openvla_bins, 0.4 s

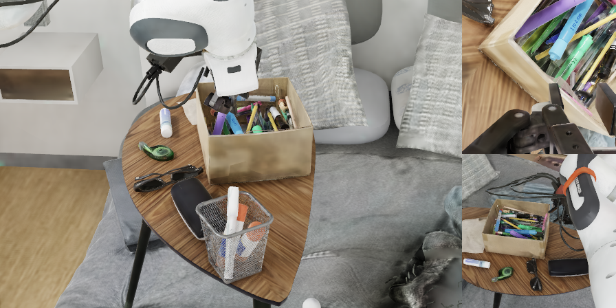R 10 -94 1373, 8 42 90, 56 -77 31, 32. Camera 820, -1 -86 -52

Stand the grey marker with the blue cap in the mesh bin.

129 111 159 111 124 93 93
